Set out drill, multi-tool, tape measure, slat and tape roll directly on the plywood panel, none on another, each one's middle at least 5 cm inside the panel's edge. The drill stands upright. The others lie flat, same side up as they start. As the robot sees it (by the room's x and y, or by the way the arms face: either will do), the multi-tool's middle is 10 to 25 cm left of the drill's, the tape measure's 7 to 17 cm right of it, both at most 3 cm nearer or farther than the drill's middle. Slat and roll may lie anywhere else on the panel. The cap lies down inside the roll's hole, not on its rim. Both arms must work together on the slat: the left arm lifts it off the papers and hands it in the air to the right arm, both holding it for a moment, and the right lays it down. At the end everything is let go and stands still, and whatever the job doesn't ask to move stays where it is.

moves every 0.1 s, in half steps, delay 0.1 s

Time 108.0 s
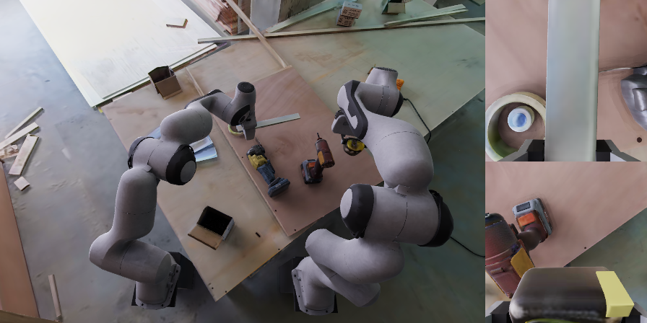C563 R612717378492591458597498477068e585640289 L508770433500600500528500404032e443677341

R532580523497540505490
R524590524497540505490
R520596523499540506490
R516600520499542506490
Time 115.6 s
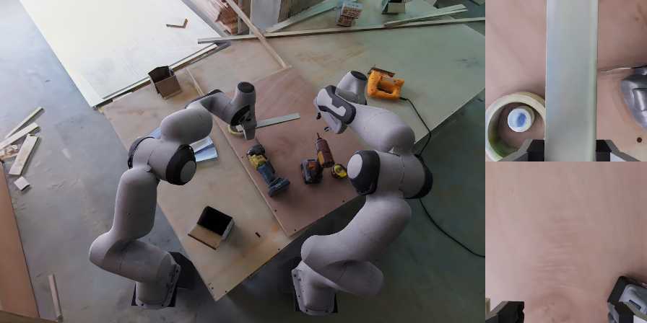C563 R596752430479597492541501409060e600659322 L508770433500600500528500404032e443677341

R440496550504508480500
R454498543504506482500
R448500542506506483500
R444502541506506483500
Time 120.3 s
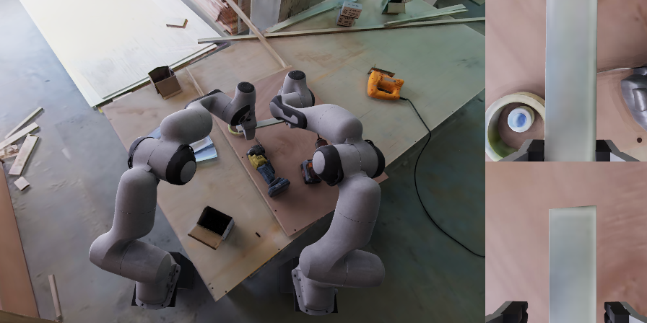C563 R559768448500600500526500404055e583674338 L508770433500600500528500404032e443677341

R500500490
R502500490
R502498490
R502496492500500500460
R502494492500500500460
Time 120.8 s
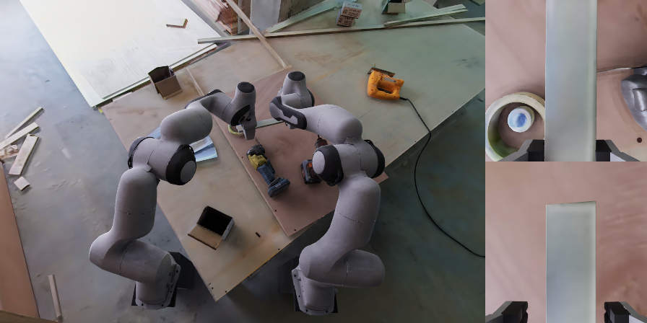C563 R558769448500600500526500404049e583674338 L508770433500600500528500404032e443677341

R503492495500500500460
R503490497500500500470
R501492496500500500470
R498494498500500500470
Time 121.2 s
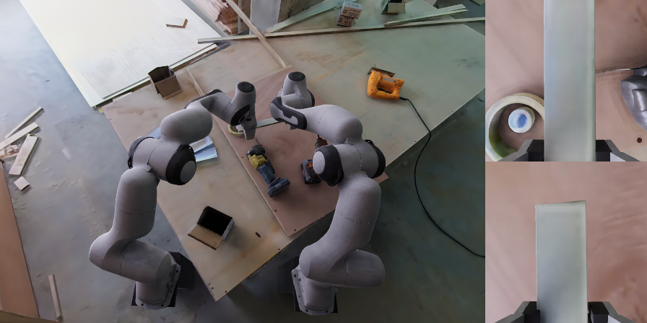C563 R559769447500600500526500403031e583674338 L508770433501600500527500404032e443677341

R498496498 L496502499
R497496497 L494504499
R496496499 L494504499
R496496499 L494504499
R496496499 L496502499
R496496499 L496502499
R496496499 L496502499
R496496499 L496502499
R497496497 L496502499
R498498498 L496502499
L496502499
L496502499
L498502498
L498502500
hold
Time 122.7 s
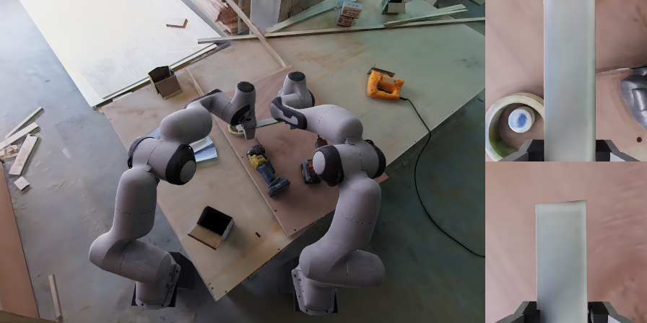C563 R559768447500600500526500403031e583673338 L508770433500600500527500404032e443677341

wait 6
L498502500500500500524
L498500500500500500524
L498500500500500500523
R503502503 L504496499
R505510505 L513492497
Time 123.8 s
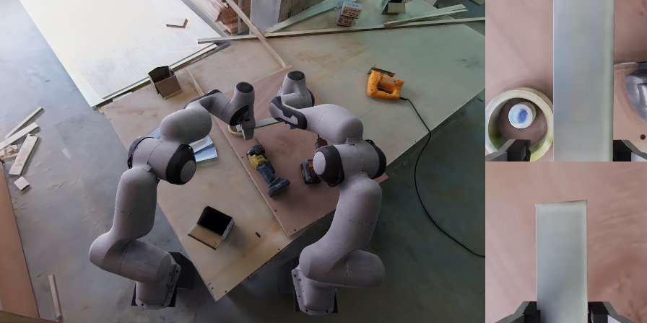C563 R558767446501600499527499404031e582673337 L506771433499600499528500404056e443677341

R505514505 L513490497
R505514507 L513490497
R502512509 L511492498
R500510510 L506492501
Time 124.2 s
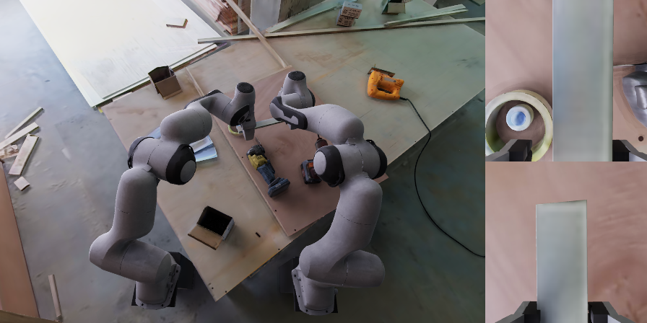C563 R559767446501600499526499404031e583672337 L507771433500600499527499404054e443677341

R526510520502496502490 L500466502
R553512528502492502490 L496440499
R553508530502490502490 L494442499
R568512535503486503490 L481432486498500502510
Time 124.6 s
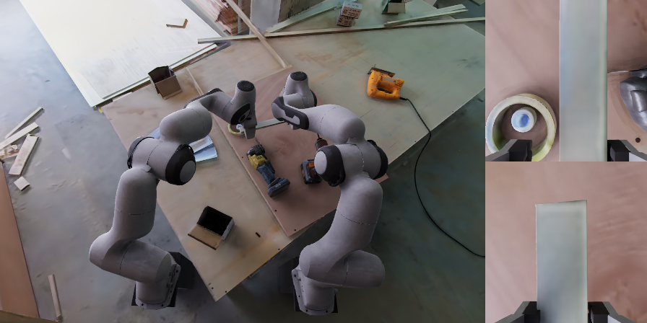C563 R563768446501600499527498404031e584673337 L508767433501600501528500404054e443676340

R572516538502484502490 L469430475498502502510
R579522542502480500490 L458428466495502503506
R559518537502484500490 L459446464
R559530537502482500490 L445454453495504503506
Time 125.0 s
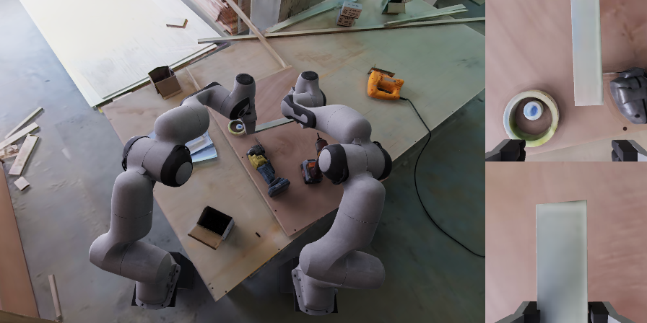C563 R574770449500600499532499405031e588676339 L507756433501600502529501404064e441670337

R559538537502480500490 L434464445496504501506
R567546539502478498490 L424466434496504501500
R555538537502482498490 L434474445
R546544534502482498490 L431472442498504502506
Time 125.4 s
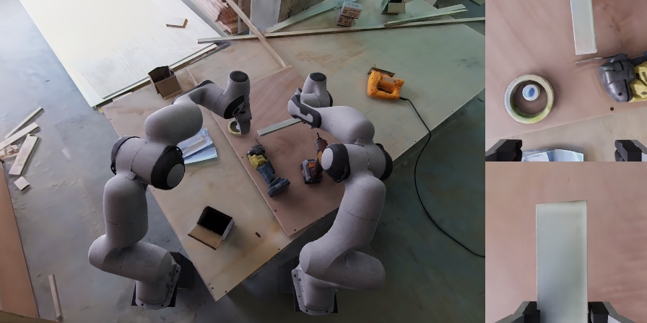C563 R583775452499600499538499408031e592680341 L500750427501600500529500404069e437663332

R534546532505482497490 L431474440500504500506
R526548530505482497490 L432476438
R521542527505484497490 L439480444
R515534524503488497490 L444482449
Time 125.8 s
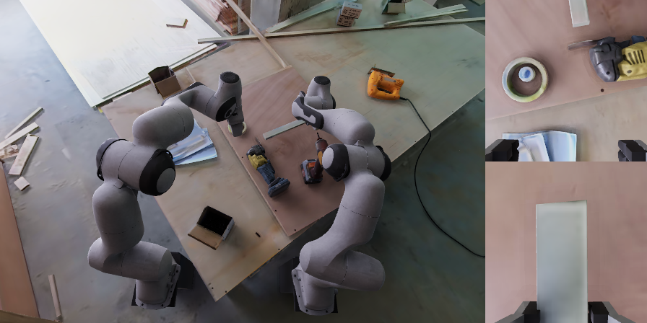C563 R589783454498600499544500410031e594686343 L491745420501600500529500404074e432655324

R512526521503490495490 L452486457
R508518520503492495490 L461488463
R506514518503492495490 L466492468
R506512518503492495490 L471494471
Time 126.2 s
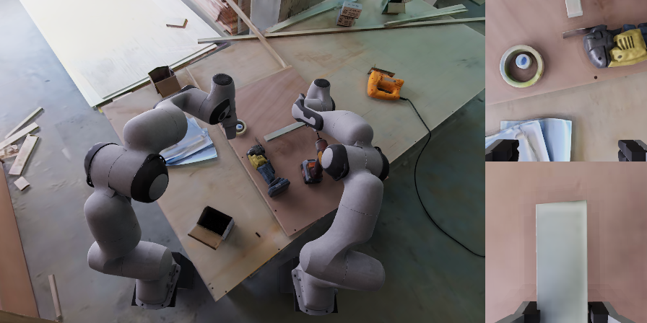C563 R589787454498600498544499410031e595689344 L486743416500600500529500404074e430650319

R506512518503492495490 L473496476
R506510518505492495490 L476496478
R506514518505492495490 L481498484
R506518518503492495490 L486500487
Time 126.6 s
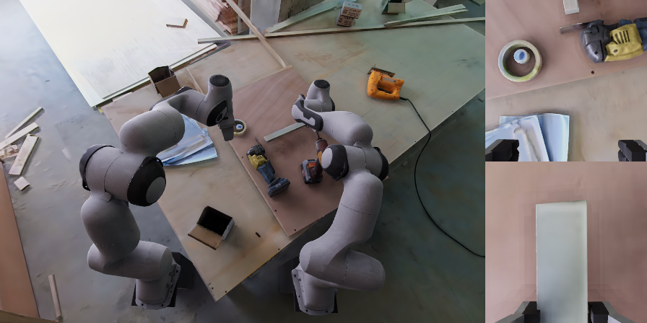C563 R589788454498600499544500410031e595690345 L484742414500600500529500404074e429649316

R507518516503492495490 L488500489
R505514515503492495490 L490502490
R504508517503492495490 L490502492
R504504517503492495490 L490502492
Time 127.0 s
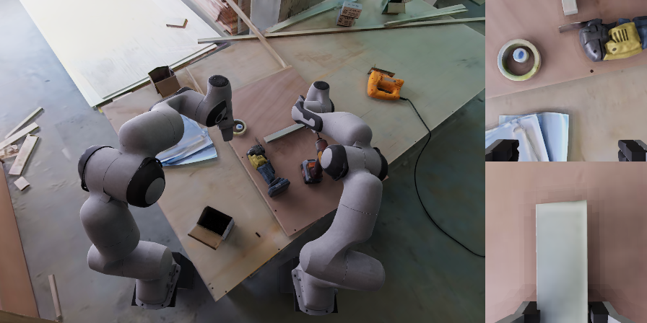C563 R589790454498600498544500410031e595691345 L483742413501600500528500404074e429648315

R506500518503492495490 L493500494
R504500517503492495490 L497498497
R503502515503494495490
R500504510
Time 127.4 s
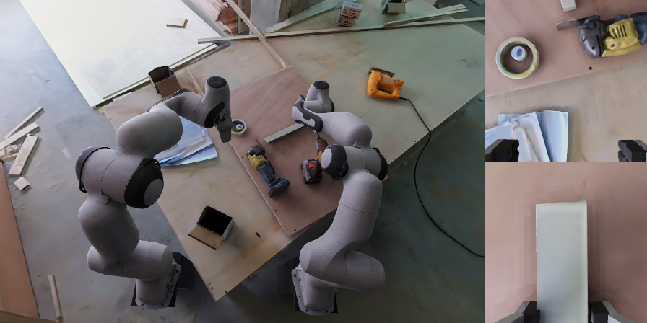C563 R590790456499600500547500411031e595692345 L482742413501600500527500404074e428648315

R499504506
hold
hold
hold
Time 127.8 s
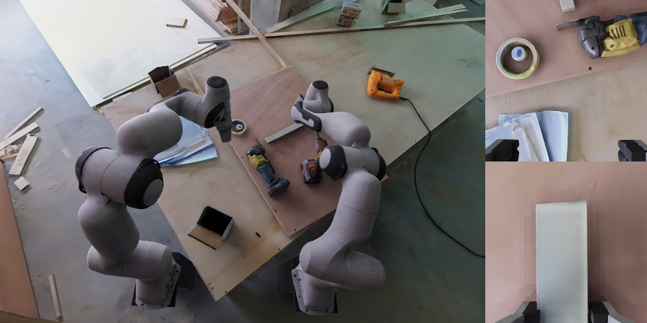C563 R590790457500600500548500412031e594693346 L482742413501600500527500404074e428647314

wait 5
R500500498500502500524
R500500498500502500524
R500500498500502500524
R496498499500500502506
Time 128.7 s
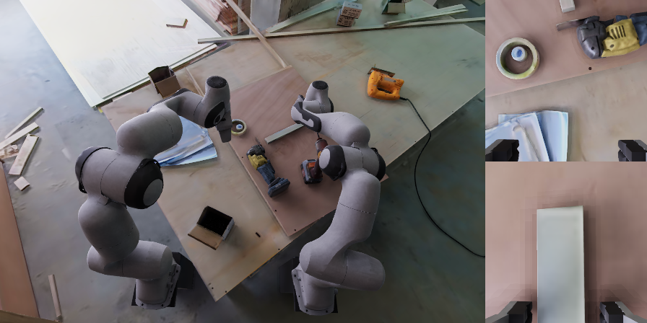C563 R591791457501600500547500412055e594693346 L482742413501600500527500404074e428647314

R494496499
R494496501
R494496501
R491464496
R488432491
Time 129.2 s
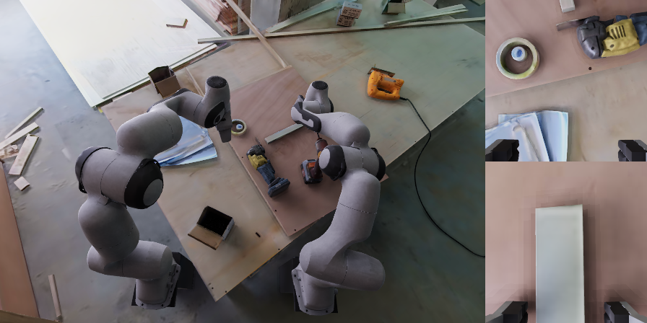C563 R590791457501600500547500412055e594692346 L482742413501600500527500404074e428647314

R473392472500500500505
R460362448498500500505
R450346421496500501509
R462384422494500501507
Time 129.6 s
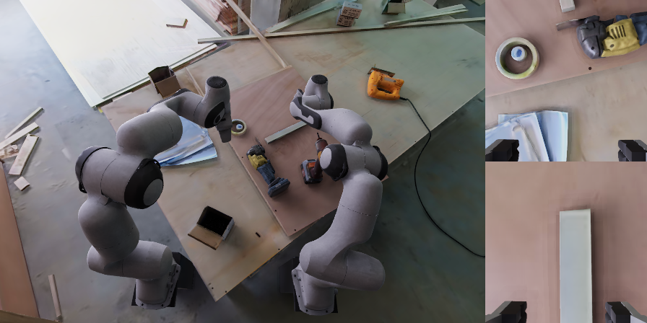C563 R585776457501600503548503412059e593684342 L482742413501600500527500404074e428648315

R462388410492502500505
R462392404491502502507
R453384398491502504507
R446372392492502507510
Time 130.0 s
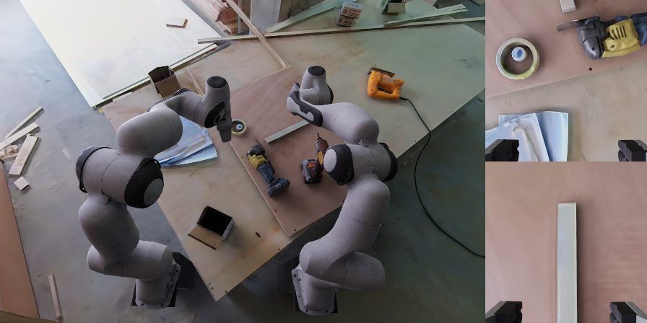C563 R578759449503600503549501413066e590670334 L482742413501600500527500404074e428648315

R443364387492502507507
R461400406493502505508
R464404402493502505505
R460406399493504505505
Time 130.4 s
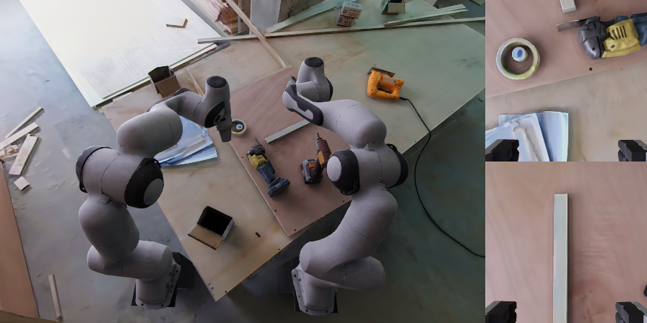C563 R569740440503600503549501413073e587658323 L482742413501600500527500404074e428648315

R452396391492504507500
R445382384494504507500
R443376375495502505500
R445378369495502503500
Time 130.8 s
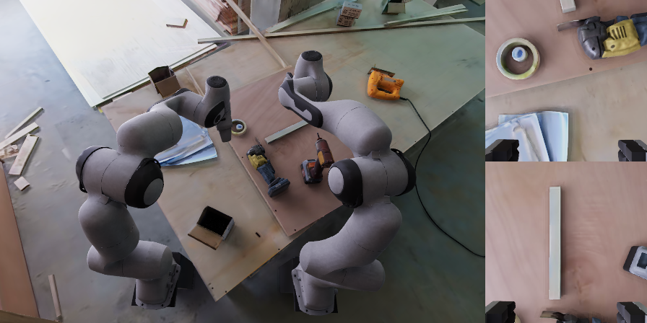C563 R562727431501600502549501413073e584650314 L482742413501600500527500404074e428648315

R453396377495502503500
R459414387495504503500
R477450415493504505500
R492482441493504505500
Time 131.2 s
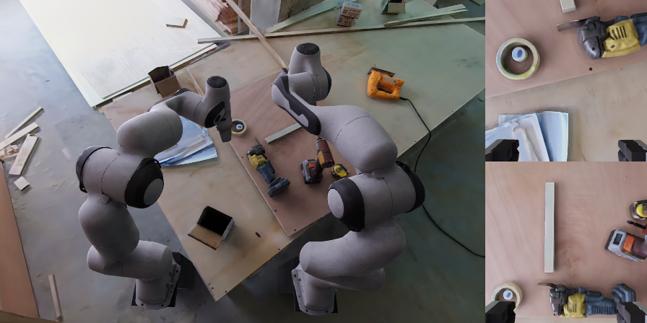C563 R553708416502600502549501413073e579643300 L482742413501600500527500404074e428648315

R502504462493502505500
R504514472492502507500
R503512476494502507500
R503508478494502507500
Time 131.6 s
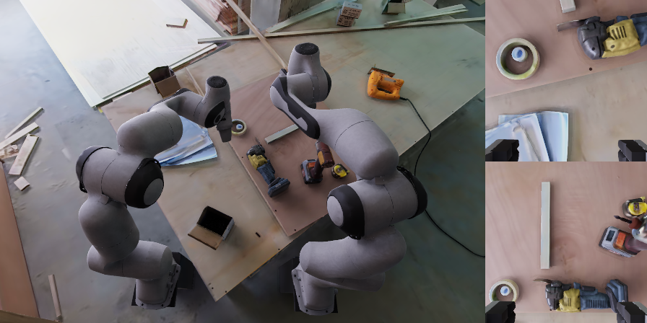C563 R552708414502600501548500412073e578642296 L482742413501600500527500404074e428648315

R502504480497502505500
R501498484
R501494486
R500494490
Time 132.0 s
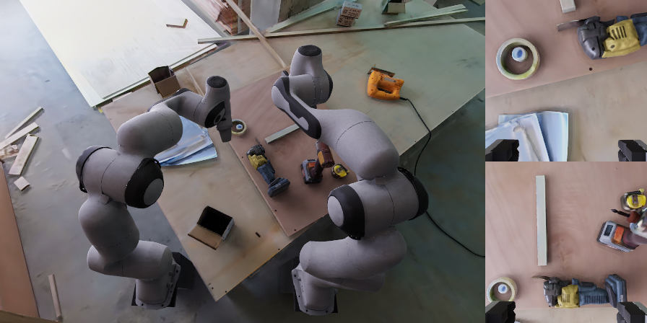C563 R553709412500600499546500411073e578641296 L482742413501600500527500404074e428648315

R499496494
hold
hold
R501502504
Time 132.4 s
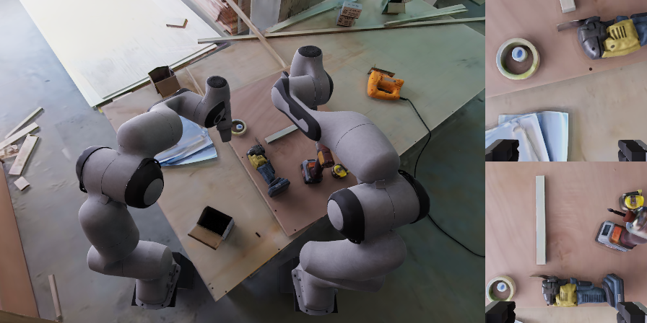C563 R553708411500600500547500412073e577641294 L482742413501600500527500404074e428648315

R501502506
R499502506
R499502506
R497502505
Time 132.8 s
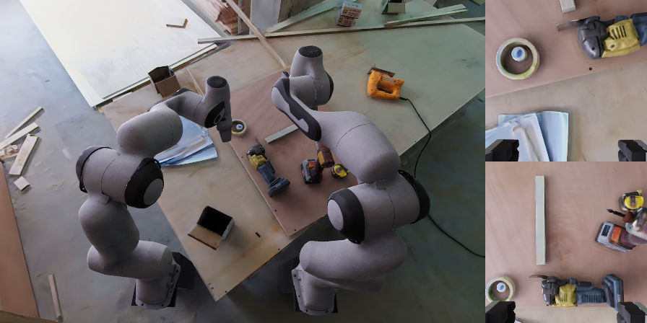C563 R553708411500600500547500412073e577641294 L482742413501600500527500404074e428648315

R497502505
R499502506
R499502506
R499502506
R499502506
R499502506
R499502506
R499500506
R499498506
R499498506
R499498504
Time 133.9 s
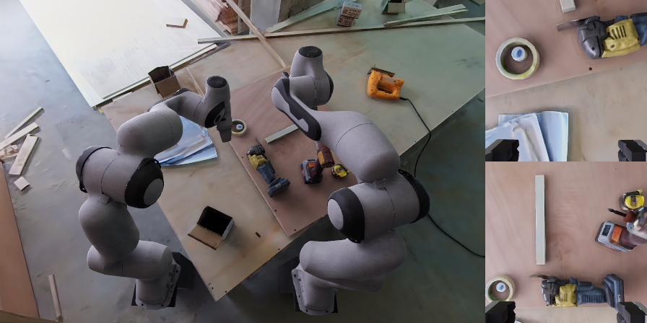C563 R553708411500600500547500412073e578641294 L482742413501600500527500404074e428648315

hold
hold
hold
hold
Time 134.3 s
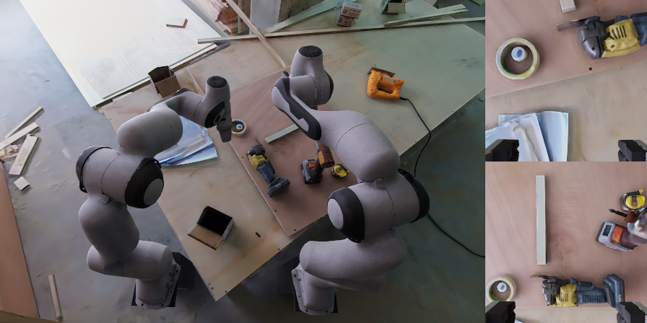C563 R553708411500600500547500412073e578641294 L482742413501600500527500404074e428648315

done
